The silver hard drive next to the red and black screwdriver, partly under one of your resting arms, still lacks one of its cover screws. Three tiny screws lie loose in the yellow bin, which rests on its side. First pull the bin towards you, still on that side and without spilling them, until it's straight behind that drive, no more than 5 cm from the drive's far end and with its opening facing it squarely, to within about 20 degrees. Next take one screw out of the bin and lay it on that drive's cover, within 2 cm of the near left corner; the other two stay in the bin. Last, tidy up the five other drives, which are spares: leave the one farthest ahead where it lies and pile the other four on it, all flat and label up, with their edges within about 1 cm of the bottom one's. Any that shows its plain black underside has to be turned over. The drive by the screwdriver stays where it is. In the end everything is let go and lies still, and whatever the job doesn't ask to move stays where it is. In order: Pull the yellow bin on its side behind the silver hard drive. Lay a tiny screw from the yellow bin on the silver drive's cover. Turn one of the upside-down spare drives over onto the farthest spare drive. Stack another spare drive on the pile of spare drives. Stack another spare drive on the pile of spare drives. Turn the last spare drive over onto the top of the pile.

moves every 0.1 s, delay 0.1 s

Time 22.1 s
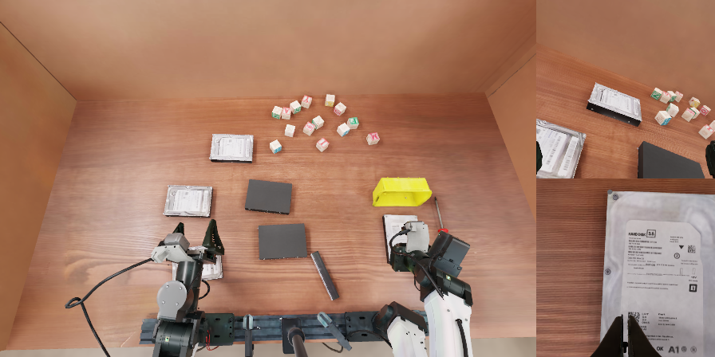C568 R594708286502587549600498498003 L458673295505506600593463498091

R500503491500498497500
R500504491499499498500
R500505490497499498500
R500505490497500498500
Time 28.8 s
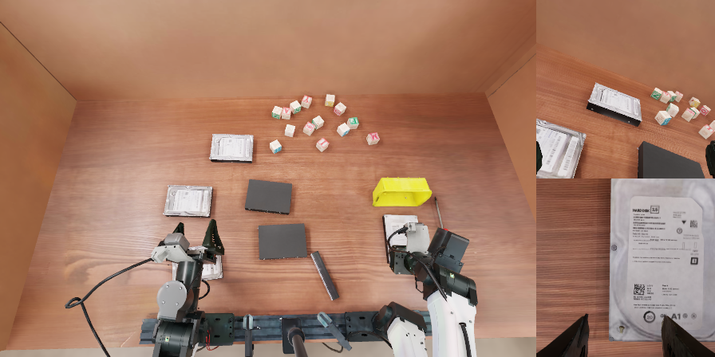C568 R592705282504592540600498495044 L458673295505506600593463498091

R500498501
hold
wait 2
R491499500499493498505 L504486496496504502495
R482498501498486495505 L508473492491507504495
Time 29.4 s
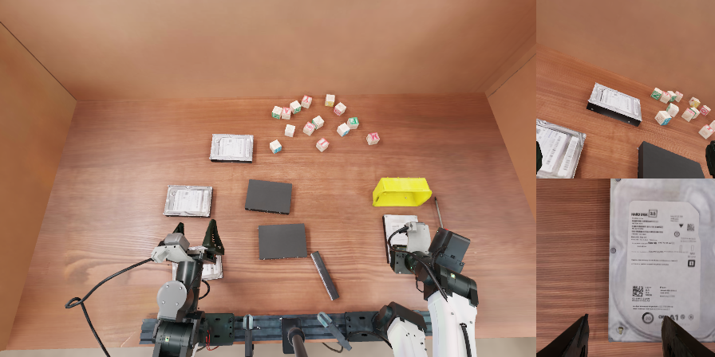C568 R592704282504592540600498495045 L458673294505508600593463498090

R484498501498486495500 L508466492494507504500
R486498501498487494506 L516469484499508503494
R484498500497488493506 L523485475497509503494
R482498500497488493500 L524488471498507502500
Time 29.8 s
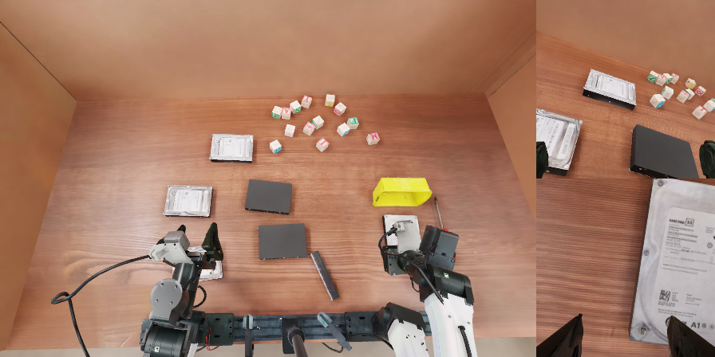C568 R586703283499592539599496511053 L463669290513520597594466494083

R483499500496489493506 L517489474499502502495
R484502499495489493506 L510498478496498502495
R484503499495490493500 L503506482494494502500
R480504498494487492505 L493499493504496521500
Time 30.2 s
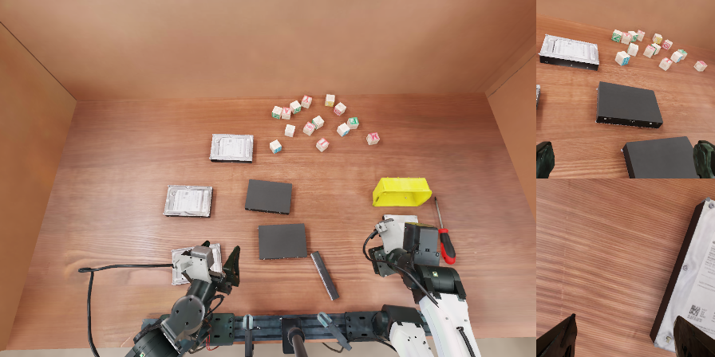C568 R576702283497593536595491531059 L477673278532532589593473477077

R476503498494485492505 L486491502514501538500
R474501500495484491508 L484486506520509554500
R474500501497483491506 L489488504521516565500
R473500502498482491508 L494491502521521571500
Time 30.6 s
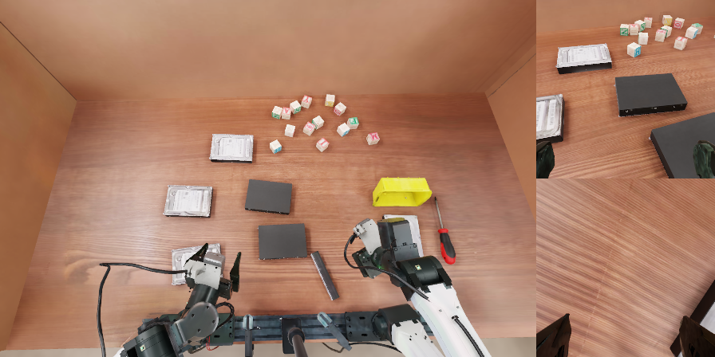C568 R567703282495595530586489550068 L476673278525532591595508471077

R473500502498481491506 L495492501521522574500
R472500503499481491508 L496493501521523575500
R472500504499481492506 L496493501521523576500
R475501503499482492508 L507502492513521556493
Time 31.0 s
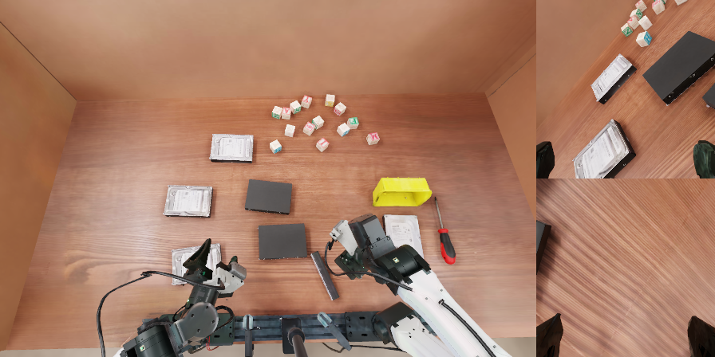C568 R556703282494597525571486569078 L475674278523531592557572461077

R477502504500483493506 L517510483504517536493
R481502504501485494500 L519511482499511518500
R482502504501485495507 L515510486498503504500
R481502504501485495507 L513513488496500498500
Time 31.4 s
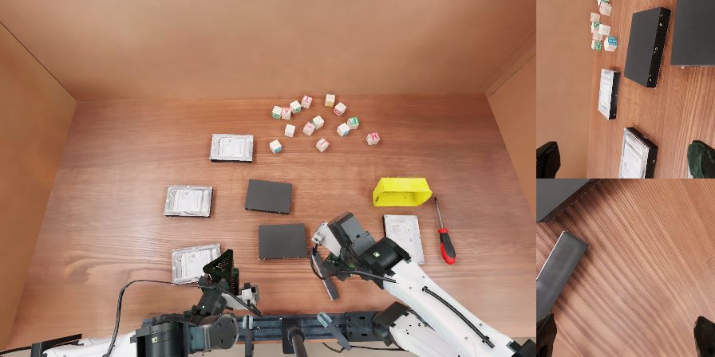C568 R548703282494597522557485581086 L481682271530542586506589454071

R479502504501485496500 L515520488494500497500
R484503503501488496500 L511519491495499497500
R480503502500485496500 L515521496493502498500
R473504502499481496500 L521521499491505497500
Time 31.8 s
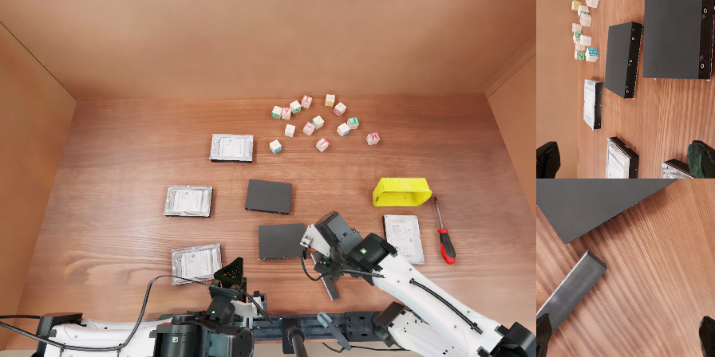C568 R541703282493598520543485589091 L487687267535547581505586448071

R466506503500477496500 L514519499493506502500
R468507503500477497500 L505518497495507507500
R477506501500482497500 L502513497497505506500
R481507501500485497500 L501508499499502503500
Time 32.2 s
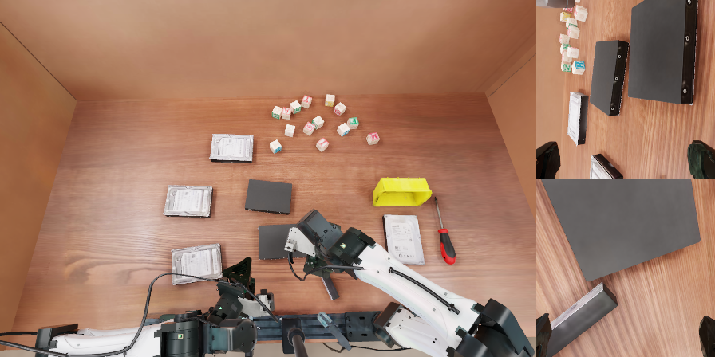C568 R532703284492598519526484595091 L491690267539551577504583444071

R482507501500486498500 L500507499
R482508501499487498500 L499507500
R485508500499488498500 L499505500
R487507500500490499500 L499502500
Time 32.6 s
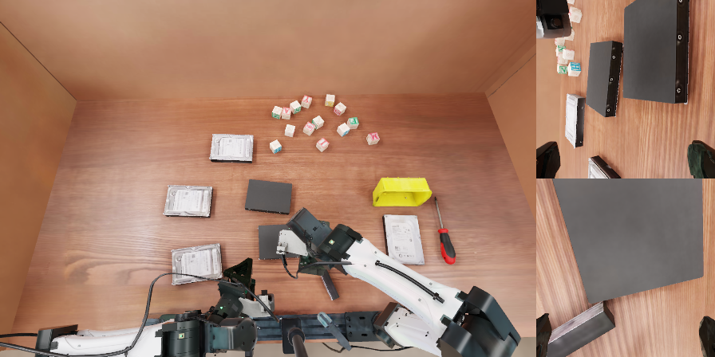C568 R528704284492598517513484598091 L491691267539552576502582443071

R489506500501490499500
R489505502501489500500
R489505503502488500500
R489506503502487500500
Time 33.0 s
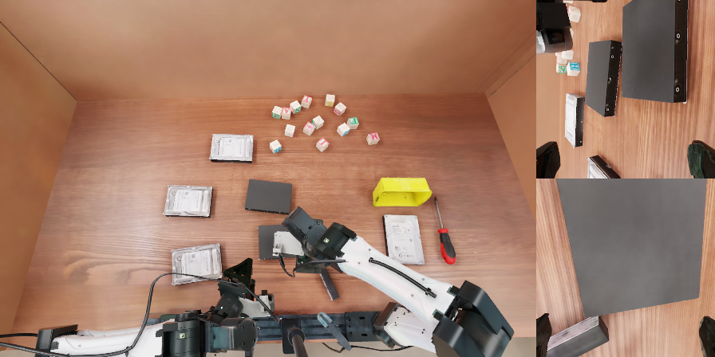C568 R525705285490598517505483598091 L491692267538552576501582443071

R492506501501489499500
R495505499500492499500
R496505499500495499500
R497504499500497499500
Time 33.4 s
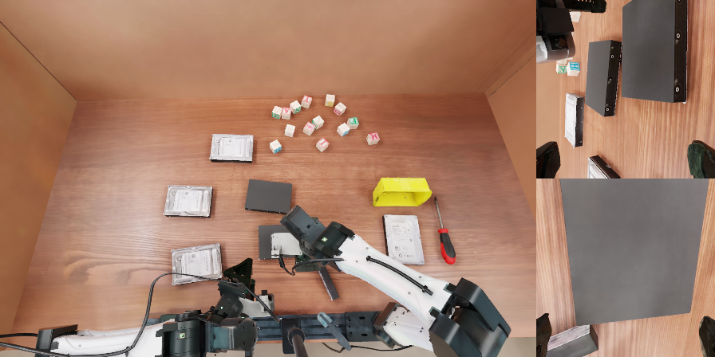C568 R523705286488598518497482598091 L491692267538552576501582443071

R497504499
R497505499
R497504499
R499503499
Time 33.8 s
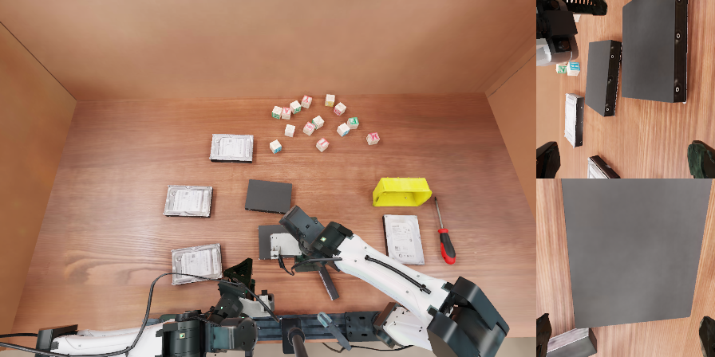C568 R523706286488598518495482598091 L491692267538552576501582443071

hold
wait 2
R503515496499500498500
R507529492498501497500
R511531489497501496500
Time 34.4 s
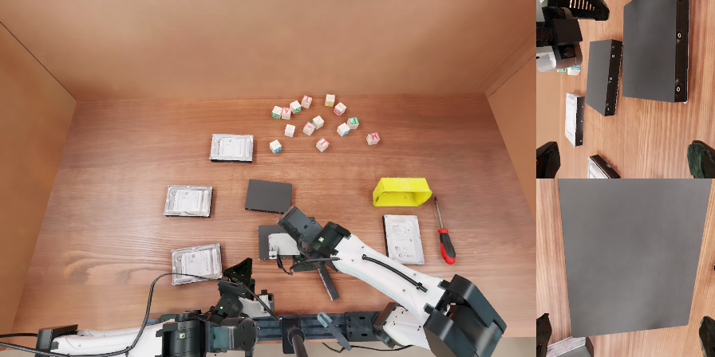C568 R521707287486597519495480598091 L491692267538552576502582443071

R516528491496502495500
R513520499497502496500
R509514507499502498500
R506511511
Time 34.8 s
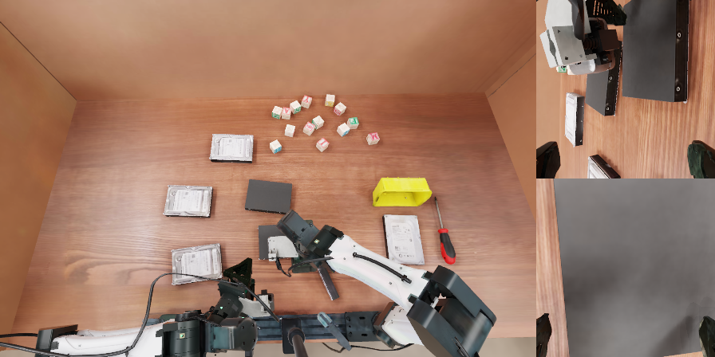C568 R521714286488598518494482598091 L491692267538552576502582443071

R509513507498502498500
R511515503497501497500
R518522493494502495500
R524529485492503492500
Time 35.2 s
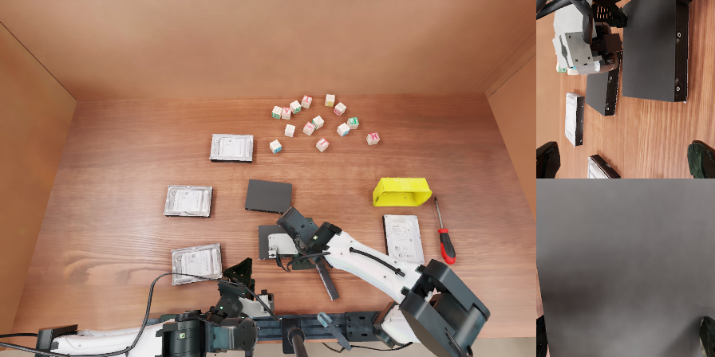C568 R521715288488598517494482598091 L491692267538552576502582443071

R525530481491503491500
R526530477490503490500
R526529476490503491495
R525528476491503491495
R526528476491503491494
R527528476490503491494
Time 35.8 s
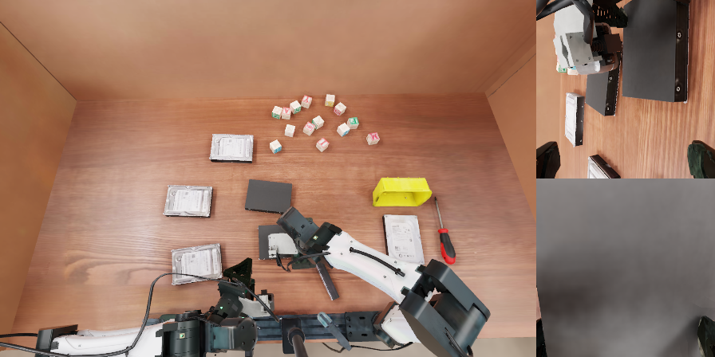C568 R521715288488598518494481598088 L491692267538552576502582443071

R523526479488504492495
R520523482485504493507
R518521484482503493500
R517519485480503494500
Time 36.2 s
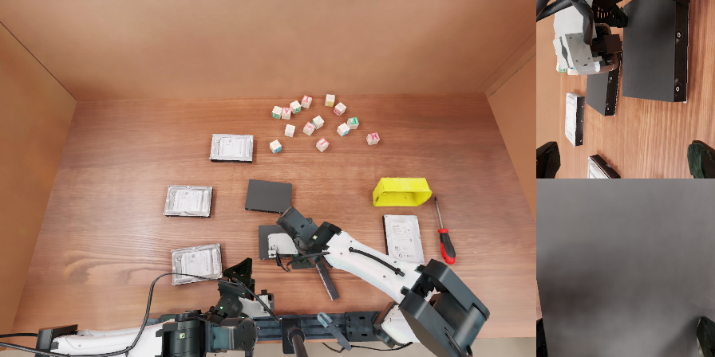C568 R521715289489598515494484599087 L491692267538552576502582443071

R517518485479503494500
R517518486479503495500
R516518486479503495500
R516518487479503495500
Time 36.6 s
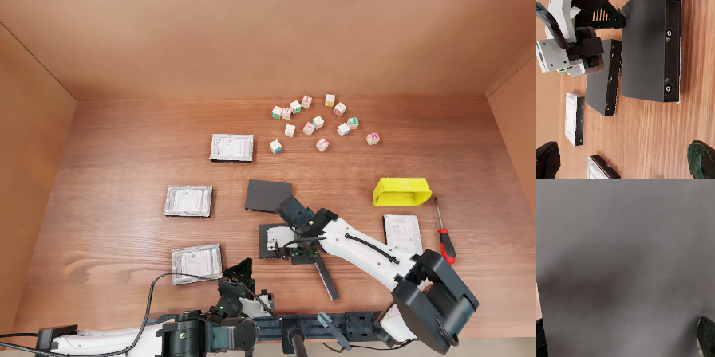C568 R521713289490599504494495600087 L491692267538552576502582443071

R516518488479503494500
R516518488479503494500
R515517490480503494500
R514517491481503494500
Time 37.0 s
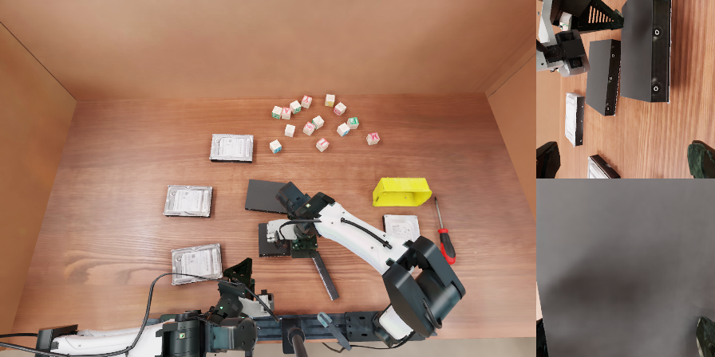C568 R521711290491599491494508599087 L491692267538552576502582443071

R514516493482503495500 L507505506
R513516494482503495500 L513509511
R513515496482503495500 L519516516500502503500
R512515497483503495500 L521523515500504507500
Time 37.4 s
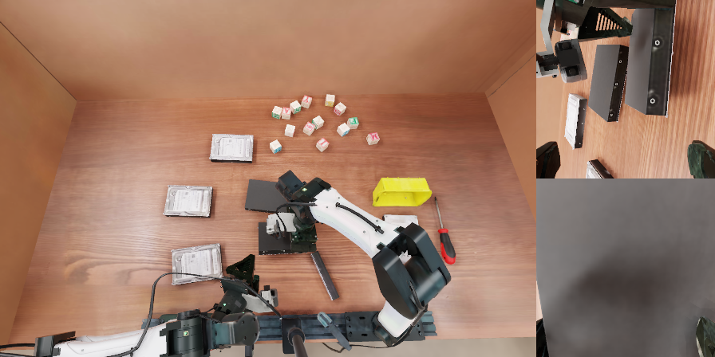C568 R521710291492597478494521598087 L494692270539549578509583444071

R512517496487503495500 L515520509499505508500
R512517496488502495500 L513520507498506508500
R513516496488502495500 L514514508499505504500
R512516497489502495500 L515514508499504504500
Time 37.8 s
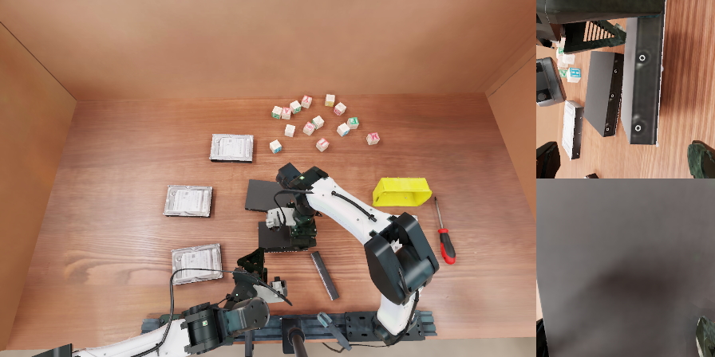C568 R521709292492595469494530595087 L499696275538549579506583445071

R512517497490502495500 L511515505499504505500
R511517496491502495500 L510512505499504504500
R511517496491502495500 L508510504499504503500
R510516496491501495500 L508508504499503502500
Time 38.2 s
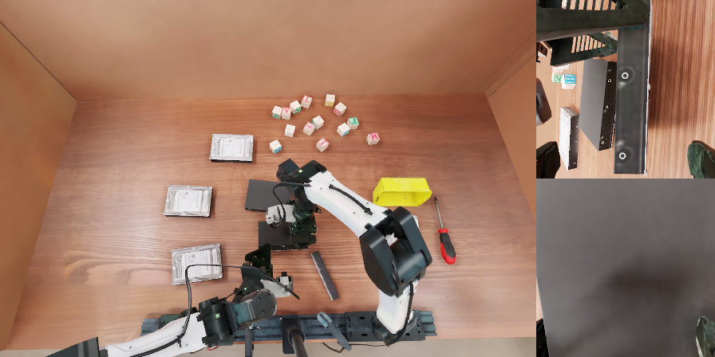C568 R521708293493593464495536593086 L502700278537551578503583444071

R509516496491501495500 L508507503499503502500
R509516496491501496500 L507507503499503502500
R508516496492501496500 L508506504
R508516496493501496500 L507504503
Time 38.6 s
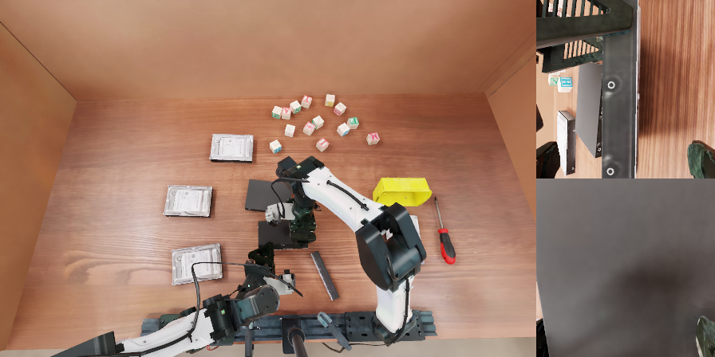C568 R521708293494592460495539592086 L504702279537551577502583444071

R508517495493501496500 L505503501
R508517495494501497500 L505501500
R508517495494501497500 L505500500
R509517495494501497500 L504500500
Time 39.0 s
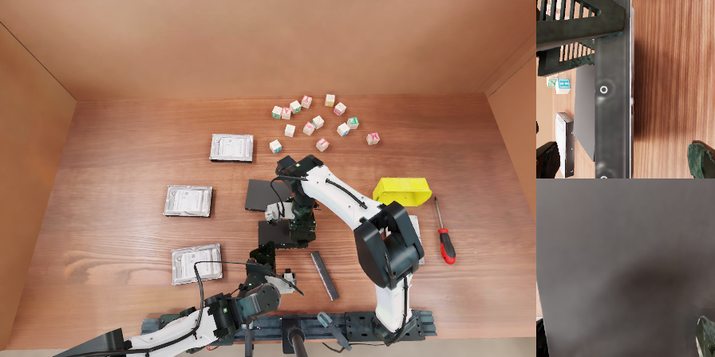C568 R521708294494591459495540591086 L504703280537552577500583444071

R509517495494501497500 L504499500
R508517495494501497500 L503499501
R508517495495501497500 L503499501
R508517495495501496500 L502499500
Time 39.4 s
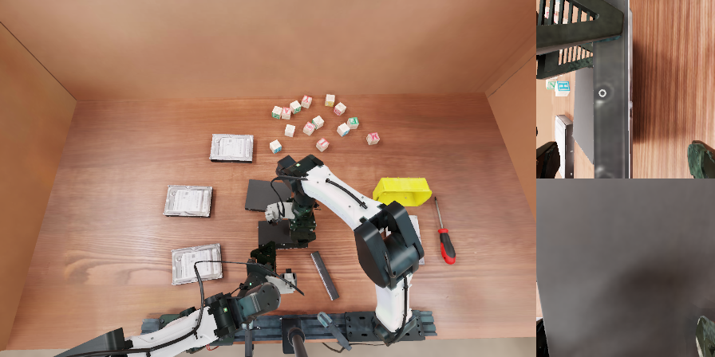C568 R521708294494591459495541591086 L505703280538552576500583444071

R509517494494501496500 L502499500
R509517495495501496500 L502498500
R508517495495501497500 L501498500
R509517495495501497500 L501498500
R509517494495501496500 L501498501
R509517494495501496500 L501498500
R509517494495501496500 L501498500
R509517495495501496500 L501498501
R509517495495501496500 L501498500
R509517495495501496500 L501498500
R509517494495501496500 L501498501
R508517495495501496500 L501498501
R509517495495501496500 L501498500
R509517495495501496500 L501498500
R509517495495501496500 L501498501
R509517494495501496500
R509517495495501496500
R509517495495501496500
R508517495495501496500
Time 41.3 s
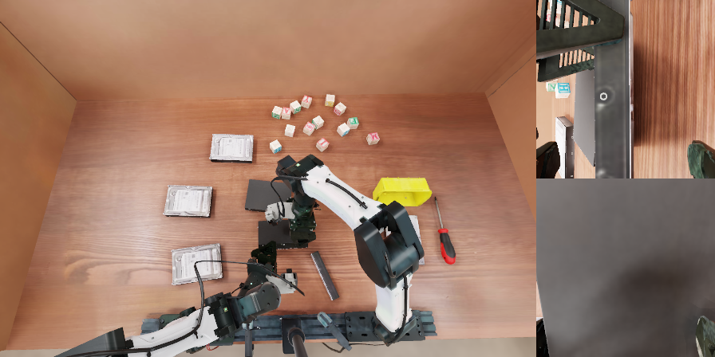C568 R521708294494591459495541591086 L506703280538552576500583444071

R509517494495501496500
R509517495495501496500 L507495510500500498500
R509517495495501496500 L514490520500500496500
R509517495495501496500 L516497523
R508517495495501496500 L514508519
R509517495495501496500 L510518514498503503493
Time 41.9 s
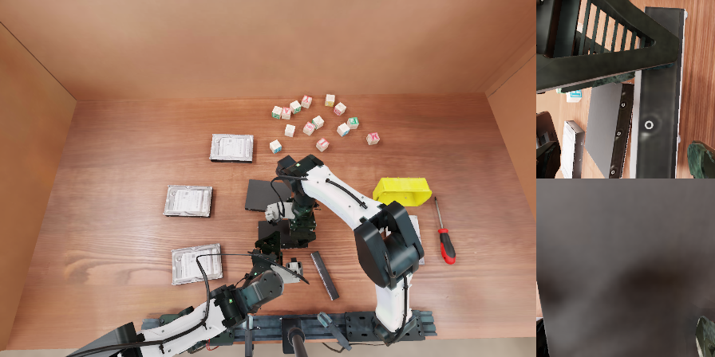C568 R521708294494591459495541591086 L509699287539548578506583445071

R509517495495501496500 L509519513498503503493
R509517495495501496500 L508514510499502502491
R509517495495501496500 L505511506499502502493
R509517495495501496500 L502508502499502502482
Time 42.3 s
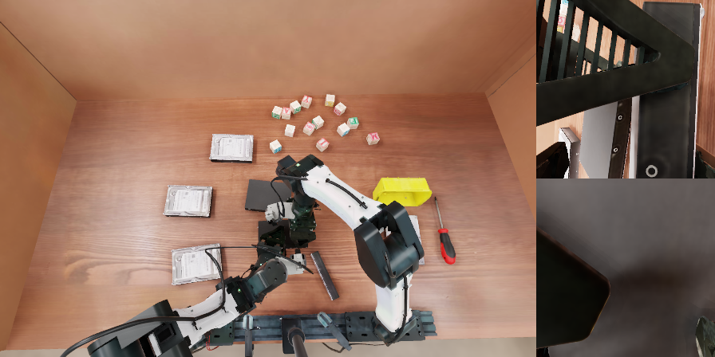C568 R521708294494591459495541591086 L512704291539550578504583445060

R509517495495501496500 L501505501499501501485
R509517495495501496500 L501501501500500500477
R509517495495501496500 L500497501501499499483
R509517494495501496500 L500492503502498497464
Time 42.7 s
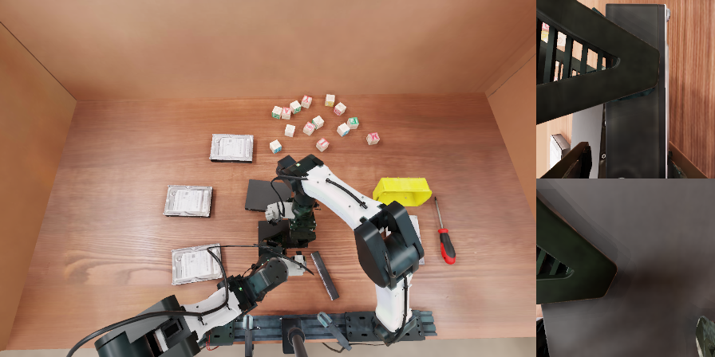C568 R521708294494591459495541591086 L513707290540554574499581442029

R509517494495501496500 L500488504504497496471
R503505494498500500514 L500485504505497495475
R496492493502500503506 L500484503505497495475
R497480501508500503500 L499483503505497495475
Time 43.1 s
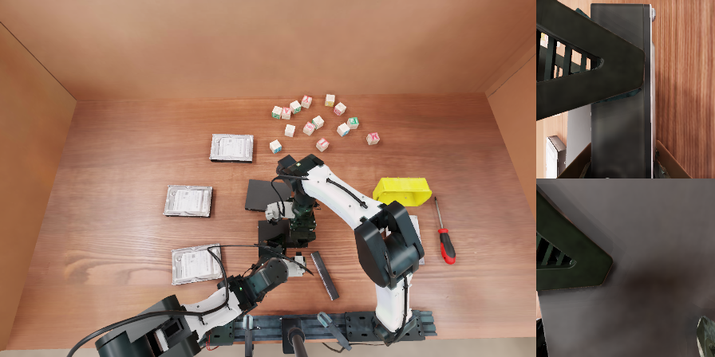C568 R521708294493591459495540591089 L513707290540554574499581441026

R499466508513501503500 L499483503505497495490
R502465509513502502500 L499484503504497495490
R503462516516502501500 L501472507507496493490
R503460521518502500500 L504457512510494490490
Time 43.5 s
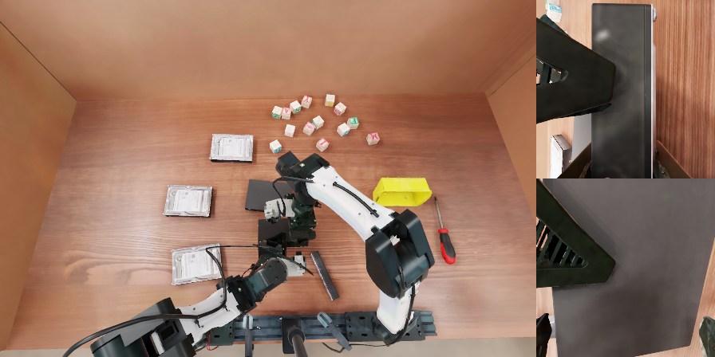C568 R519700297489595470492529595091 L512705290541553574500582442025

R514461514512504507500 L505459512510494490490
R526463504504506513500 L505467511508495492490
R532467488500506518500 L505476508506496494490
R532472475497505519500 L504479507505497494490
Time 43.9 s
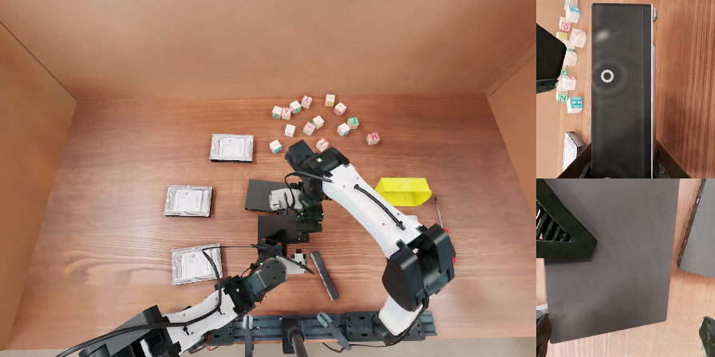C568 R523691301481596481495519598091 L513700291541548577504584446025

R522477470497502518500 L505478507505497494490
R516479467498501519500 L500468512504491491490
R517483462497502520500 L495459516503485489490
R516485464498502518500 L492460517502484489490
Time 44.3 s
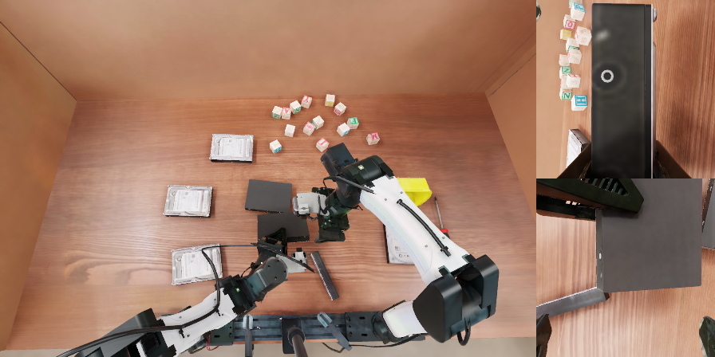C568 R532684293465591480496520598091 L512697293539547579507584446025

R511485470498502519500 L489462523501483488490
R508487473498502520500 L485465529500484489490
R507490476497502518500 L484469530500485490490
R503492482498501513500 L483475534500484491490
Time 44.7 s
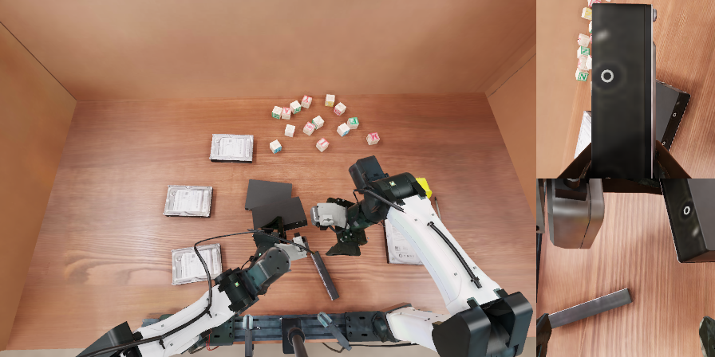C568 R537680286449584481496520598091 L509687299530545584521583448025

R500494487498500509500 L484481537499485492490
R499497489498500506500 L485489533498486494490
R501499490497501504500 L485492533498487494490
R501499490497501503500 L485491534499487493490
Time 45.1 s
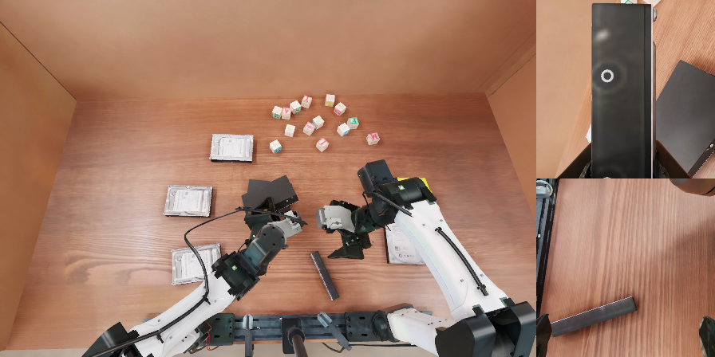C568 R537679285443580481494519598091 L504681310519544588535580452025

R502499491497501502500 L485488534500488492490
R501499493 L485487536501487491490
R501499496 L485488537502487491490
R500500498 L485490535502487492490
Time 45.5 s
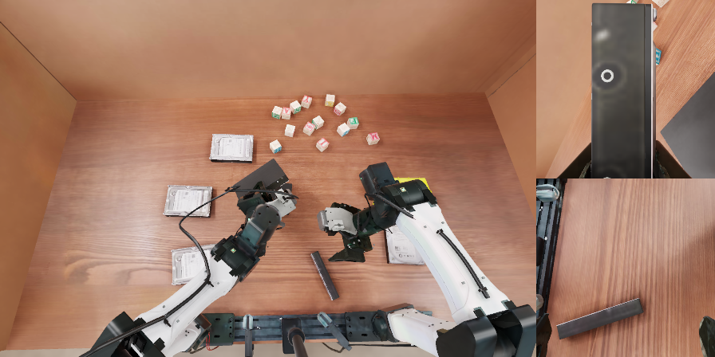C568 R537679283442579480494520598091 L498678321508543590546578458025

R500500499 L483489537503486491490
L482487539504485491490
L482487538504485491490
L487490525504481472490
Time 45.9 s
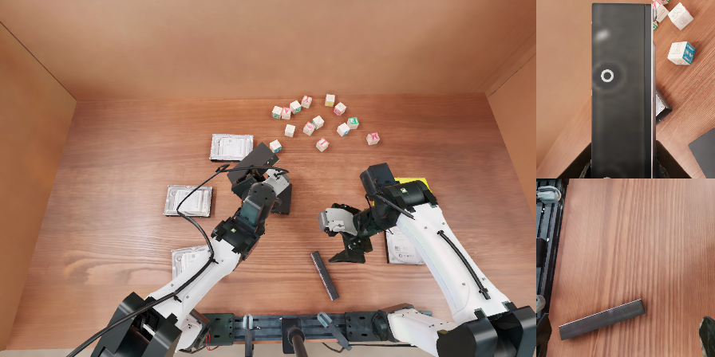C568 R537678282441578480494521598091 L492676332499542591557575466025

L493494513505476453490
L498496507505472438490
L499497506506469430490
L499497506506467426490
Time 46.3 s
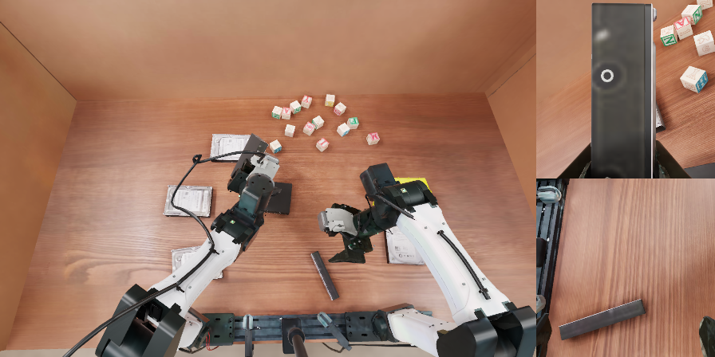C568 R537678282441578480494521598091 L490674336495541591587546484025

L499497506506467424490
L499497506506466423490
L499497505506466423490
L499497505506466423490
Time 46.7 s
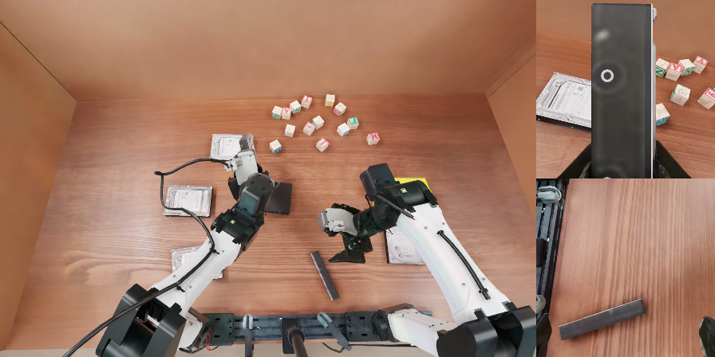C568 R537678282441578480494521598091 L490673336495541591596477516025

L499497505506466423490
L492495519507471441490
L485493532507475460490
L482492536506480476490
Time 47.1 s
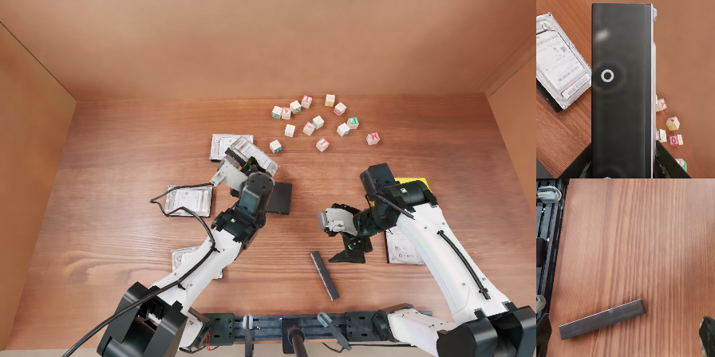C568 R537678282441578480494521598091 L489673338493540591554424537025

L479492538507482483490
L479492540507483487490
L481494537506485489490
L479497537507485490490
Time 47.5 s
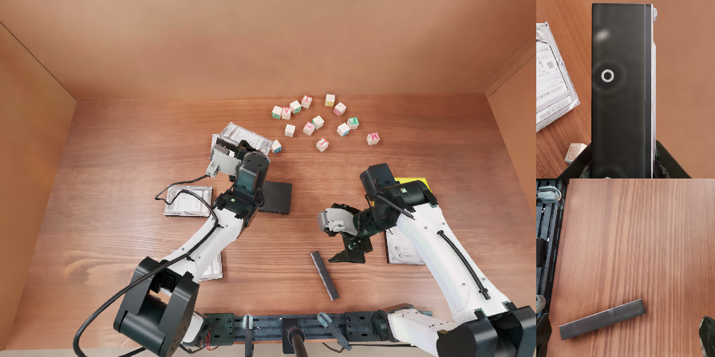C568 R537678282441578480494521598091 L483671350483538591533415541025

L479498538508484490490
L480499535507486491490
L479504535507485491490
L478507536508485491490
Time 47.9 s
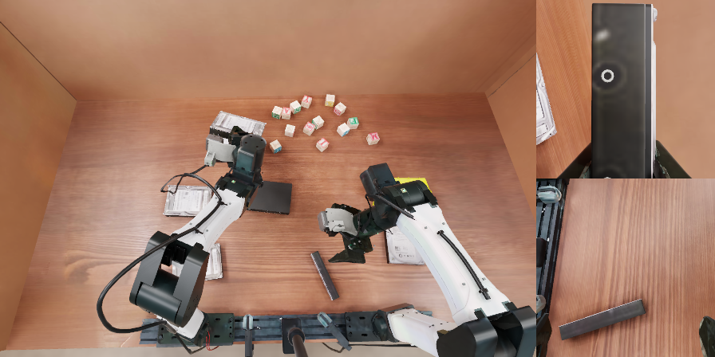C568 R537678282441578480494521598091 L478672361474535590520411540025

L480508533508486492490
L482519526508484492490
L485526521509483491490
L489533512505487493490
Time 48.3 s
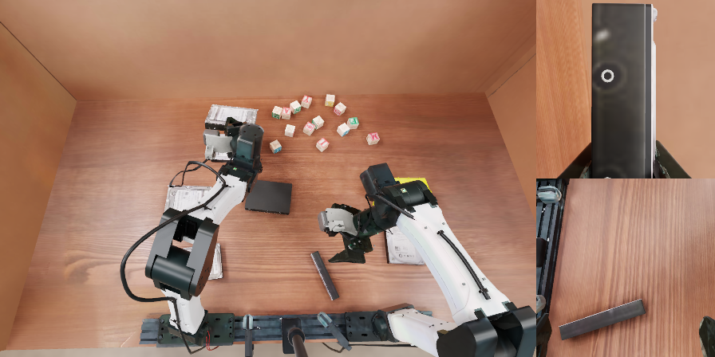C568 R537678282441578480494521598091 L473676371464530588508407535025

L491536502499493496490
L493530497497496499490
L495524496498498499490
L494526495497499500490
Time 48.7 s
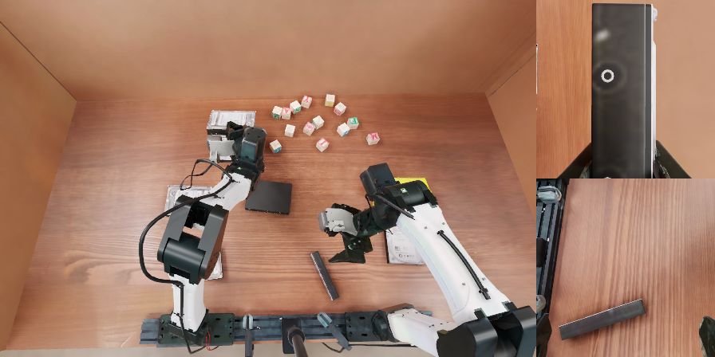C568 R537678282441578480494521598091 L472685373460531586503406535025

L494529494495499501490
L494531493494499501490
L494531492494499501490
L494529492495500501490
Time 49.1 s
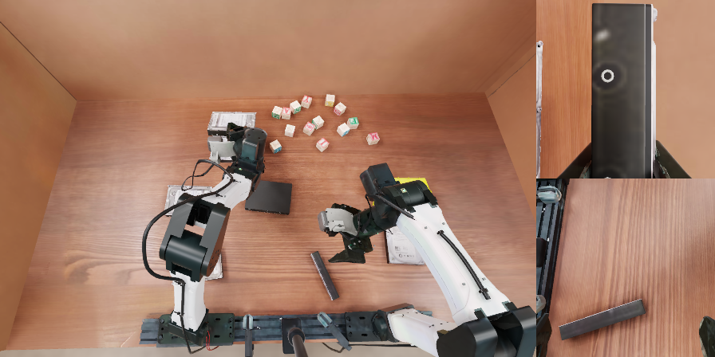C568 R537678282441578480494521598091 L472687373460532586502407536025

L494529491494500501490
L495529492494500501490
L495529492494500501490
L494527492495500501490
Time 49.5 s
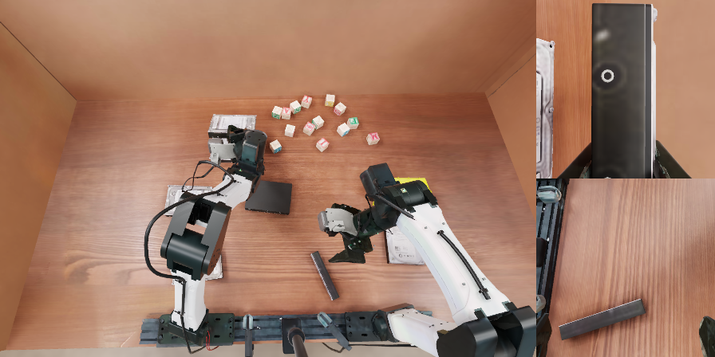C568 R537678282441578480494521598091 L472690373460533586503407537025

L494524492495500501490
L494522493496499501490
L494520494496499501490
L494520493496499501490
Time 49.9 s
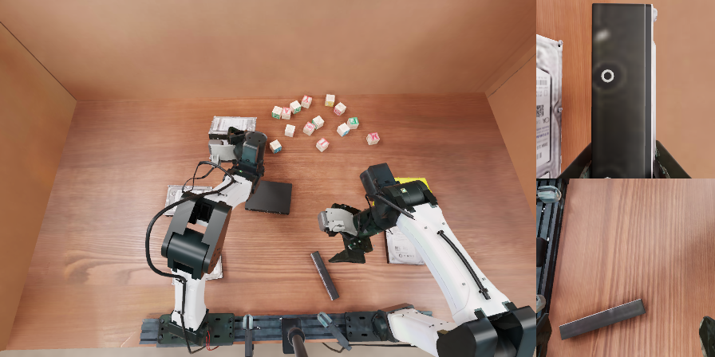C568 R537679282441578480494521598091 L472692373461534585503408539025

L494519494497499501490
L494516494497499501490
L496511496
L497503498
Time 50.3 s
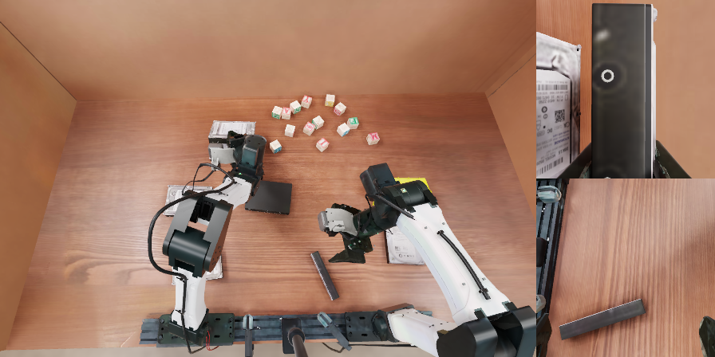C568 R537679282441578480494521598091 L471696371460536584504409541025

hold
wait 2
L497500501500497500490
L495501502500495500490
L495501502500495500490
